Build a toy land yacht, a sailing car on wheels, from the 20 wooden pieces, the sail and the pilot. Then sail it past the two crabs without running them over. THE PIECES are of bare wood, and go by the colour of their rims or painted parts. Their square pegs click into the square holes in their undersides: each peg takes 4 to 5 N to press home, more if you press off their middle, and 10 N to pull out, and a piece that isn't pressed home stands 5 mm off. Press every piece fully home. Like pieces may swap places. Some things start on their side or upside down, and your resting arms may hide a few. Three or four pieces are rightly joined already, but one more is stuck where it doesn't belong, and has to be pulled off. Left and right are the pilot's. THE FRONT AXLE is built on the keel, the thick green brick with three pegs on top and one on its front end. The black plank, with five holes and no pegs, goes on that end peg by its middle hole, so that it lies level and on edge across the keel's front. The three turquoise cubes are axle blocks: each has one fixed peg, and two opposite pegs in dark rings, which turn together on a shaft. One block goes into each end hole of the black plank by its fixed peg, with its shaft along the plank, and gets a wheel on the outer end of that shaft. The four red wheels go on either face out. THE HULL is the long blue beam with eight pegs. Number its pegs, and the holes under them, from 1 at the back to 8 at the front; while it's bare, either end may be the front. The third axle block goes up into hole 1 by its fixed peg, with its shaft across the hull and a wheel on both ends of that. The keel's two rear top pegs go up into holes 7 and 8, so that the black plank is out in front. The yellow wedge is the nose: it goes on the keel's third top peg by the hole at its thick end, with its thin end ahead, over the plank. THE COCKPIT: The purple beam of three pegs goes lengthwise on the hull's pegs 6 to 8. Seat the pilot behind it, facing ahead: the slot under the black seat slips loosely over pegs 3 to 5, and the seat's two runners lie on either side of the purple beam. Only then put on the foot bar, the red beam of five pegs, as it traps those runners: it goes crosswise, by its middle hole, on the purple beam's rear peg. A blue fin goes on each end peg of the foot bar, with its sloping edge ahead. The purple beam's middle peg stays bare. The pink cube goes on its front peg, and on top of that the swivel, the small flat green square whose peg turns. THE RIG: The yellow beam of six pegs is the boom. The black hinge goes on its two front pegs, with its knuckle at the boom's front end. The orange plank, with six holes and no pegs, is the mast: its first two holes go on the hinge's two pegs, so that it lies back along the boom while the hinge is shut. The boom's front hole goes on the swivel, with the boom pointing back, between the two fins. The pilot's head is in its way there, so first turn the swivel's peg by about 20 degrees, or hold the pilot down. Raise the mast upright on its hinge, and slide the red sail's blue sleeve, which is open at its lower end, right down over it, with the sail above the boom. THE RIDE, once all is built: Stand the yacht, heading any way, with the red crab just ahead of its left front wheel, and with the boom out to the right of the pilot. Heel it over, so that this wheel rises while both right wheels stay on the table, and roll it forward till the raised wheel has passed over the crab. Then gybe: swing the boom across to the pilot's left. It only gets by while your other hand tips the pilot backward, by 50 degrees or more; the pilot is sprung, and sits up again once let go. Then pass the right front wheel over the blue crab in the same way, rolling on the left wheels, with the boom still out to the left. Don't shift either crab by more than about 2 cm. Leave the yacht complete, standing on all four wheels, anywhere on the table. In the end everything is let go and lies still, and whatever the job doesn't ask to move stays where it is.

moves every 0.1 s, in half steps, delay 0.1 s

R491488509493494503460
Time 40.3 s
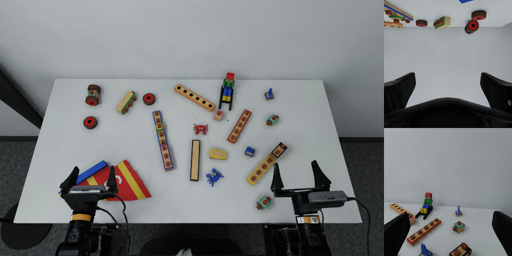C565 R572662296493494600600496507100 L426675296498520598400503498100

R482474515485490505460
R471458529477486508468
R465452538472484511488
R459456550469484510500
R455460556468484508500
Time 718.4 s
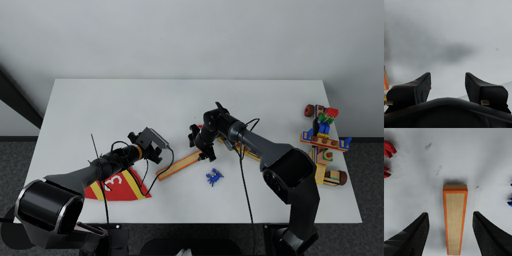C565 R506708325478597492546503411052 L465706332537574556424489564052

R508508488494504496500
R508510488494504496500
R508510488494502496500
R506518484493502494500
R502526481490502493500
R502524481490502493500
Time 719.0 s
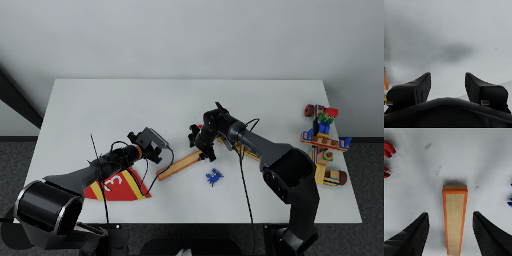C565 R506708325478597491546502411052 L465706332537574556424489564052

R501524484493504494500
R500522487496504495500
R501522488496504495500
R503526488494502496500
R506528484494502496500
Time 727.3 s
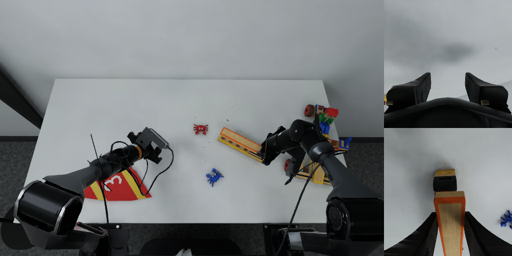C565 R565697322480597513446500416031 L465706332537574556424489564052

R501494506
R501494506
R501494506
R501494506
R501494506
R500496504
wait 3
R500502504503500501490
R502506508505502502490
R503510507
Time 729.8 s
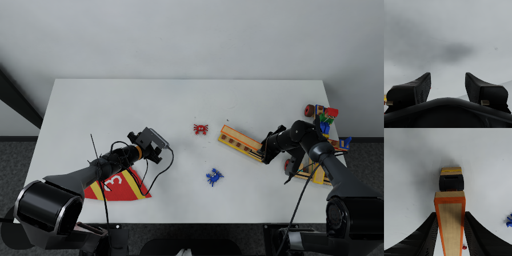C565 R566698324480596517445503416031 L465706332537574556424489564052

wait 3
R500502496498498501490
R501506493
R501506493
R500504496
hold
hold
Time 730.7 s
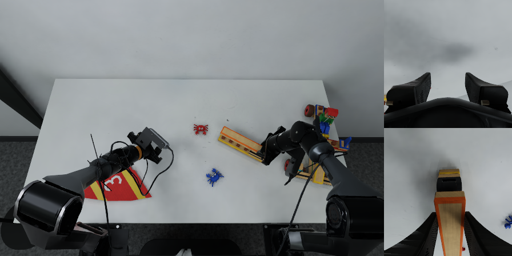C565 R566699323479597516446502416031 L465706332537574556424489564052

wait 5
R501500502501498502490
R501502502
R501504502
R500506500
R500506500
R500504500
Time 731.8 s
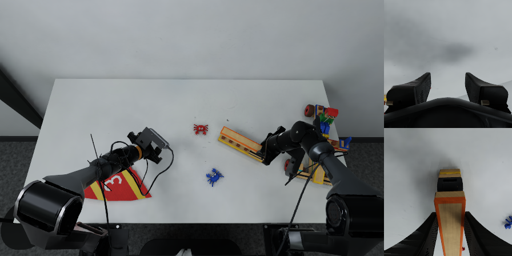C565 R566700324478596516447502415031 L465706332537574556424489564052

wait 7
R500510491496500500490
R501520484494500501490
R501528478491500500490
R500534471488498499490
R501540464484498499490
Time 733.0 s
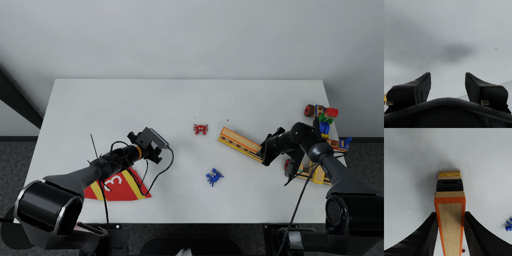C565 R566701323478596516447502415031 L465706332537574556424489564052

R502548455480498500490
R502550451478498499490
R501554445475496498490
R501558436474496496490
R501562425473496495490
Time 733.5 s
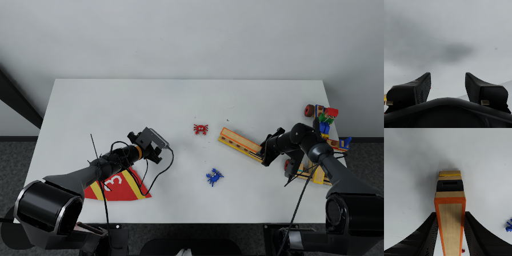C565 R566702323478596517447503415031 L465706332537574556424489564052

R502558431475496498490
R503554435473498504490
R504554437469498503490
R505554438465498501490
R505554438463496497490
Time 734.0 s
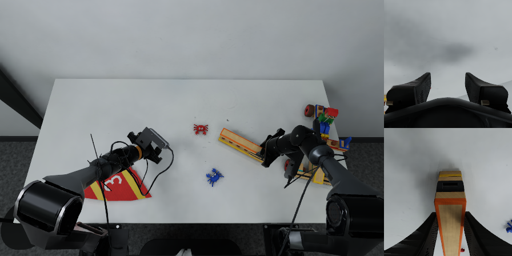C565 R566702323477596518447503415031 L465706332537574556424489564052

R504554437464498492490
R503554435468498493490
R504554432472498495490
R504532461484500499490
R502508490496502500490
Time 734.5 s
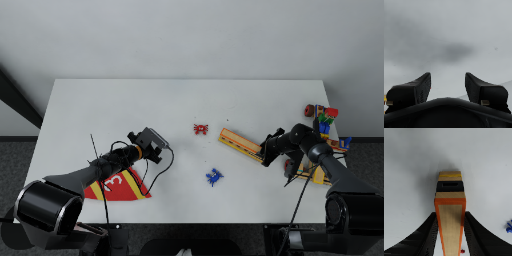C565 R566702324477596517447502415031 L465706332537574556424489564052

R499498503500502500490
R499492512503502501490
R498498505
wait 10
R500500500500500500523
R500500500500500500523
R500498500500500500515
R500496500
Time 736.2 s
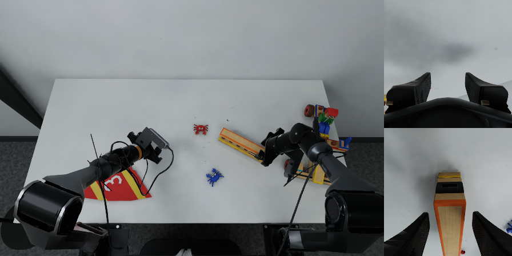C565 R566703324477596516447501415052 L465706332537574556424489564052

R500496500
R500496500
R500496500
R500496500
R500496500
R500496500
R500496500
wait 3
R507472497502496499500
R514446492504492498500
R515452489505478498500
R512470488506464495500
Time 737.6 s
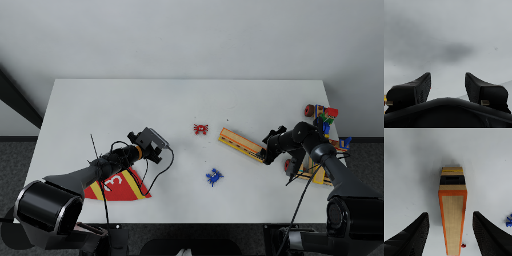C565 R566697324477595519448504415052 L465706332537574556424489564052

R510490489510454493500
R507496492512450492500
R507498492515450493500
R505498491513450494500
R502498490513452494500
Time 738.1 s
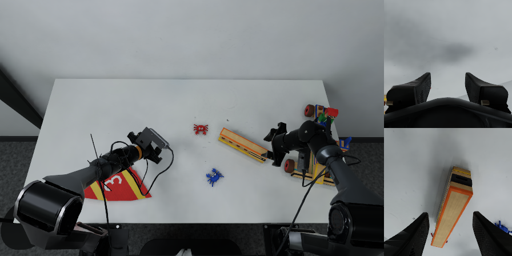C565 R568694324475595520476514404052 L465706332537574556424489564052

R501500488513452494500
R501500488513452494500
R503500488513452494500
R504500489514452496500
R501500488514452496500
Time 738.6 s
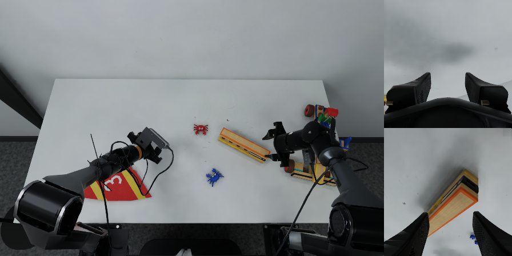C565 R568693325472593523509526404052 L465706332537574556424489564052

R501500488515452493500
R501498488515452493500
R502498490516454493500
R502498490516454493500
R502500490516454493500
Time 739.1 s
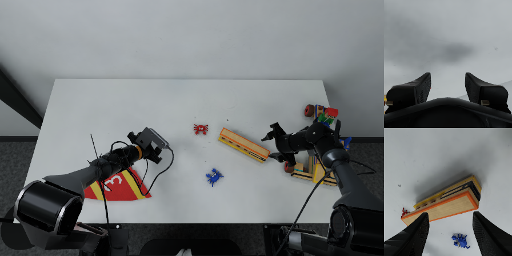C565 R568692324469592525540536416052 L465706332537574556424489564052

R503500492516454493500
R503498492516454493500
R503498492518454492500
R502498490518454492500
R502500490518454492500
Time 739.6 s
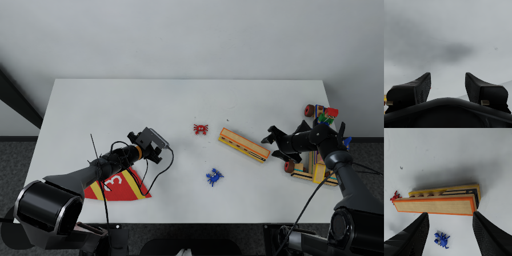C565 R568690324466590527565543438052 L465706332537574556424489564052

R502500490518454492500
R503500492517454490500
R503500492517454490500
R503500492517454490500
R502500490518454492500
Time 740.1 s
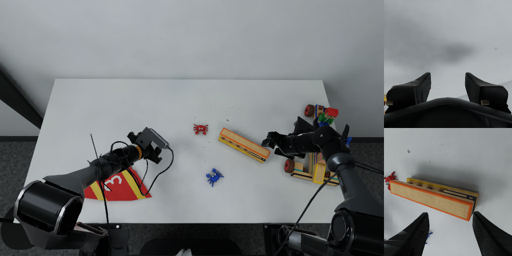C565 R568689324464589529584545468052 L465706332537574556424489564052

R501500488518454492500
R501502488517454490500
R501502488519454489500
R502504490519454489500
R502504490519454489500
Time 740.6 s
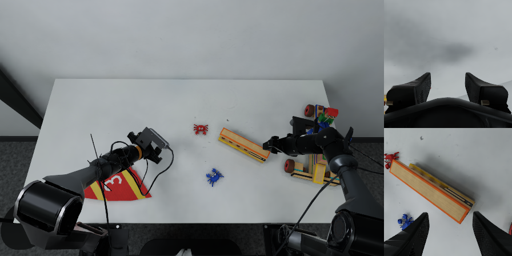C565 R568689322461587529592540502052 L465706332537574556424489564052

R502504490519456489500
R502504490519456489500
R504506489519456489500
R505506491519454489500
R505508491519454489500
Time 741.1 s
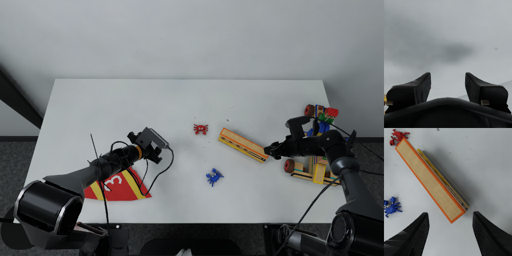C565 R569689321459586530589530535052 L465706332537574556424489564052

R502510490517454490500
R501512488517456490500
R500514487516456491500
R500518487516454491500
R500518487516454491500
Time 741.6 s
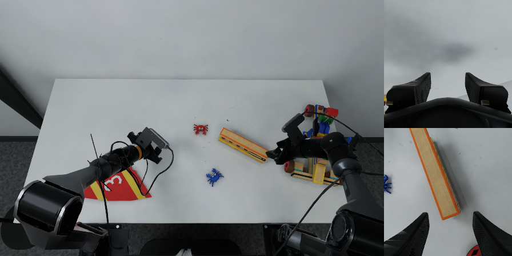C565 R570690319458586530575515564052 L465706332537574556424489564052

R498522486515456493500
R496526486513458494500
R493532490507470497500
R490532493502482499500
R490532498500492500500
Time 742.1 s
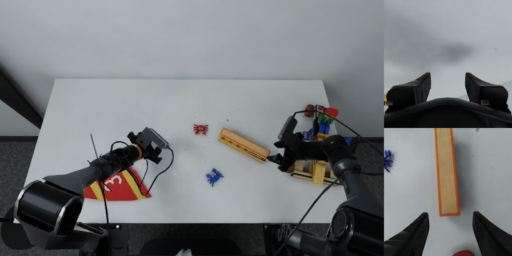C565 R570693317455585527555503583052 L465706332537574556424489564052

R491528500
R489528501498496501500
R489528501
R489528501498496501500
R492522497
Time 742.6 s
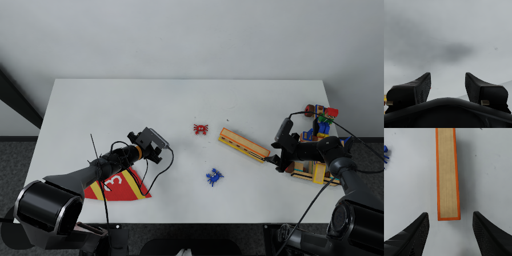C565 R569697318455585527553501585052 L465706332537574556424489564052

R494516496
R496514495
R495512494
R495512494
R495512494
R496512495
R498512495
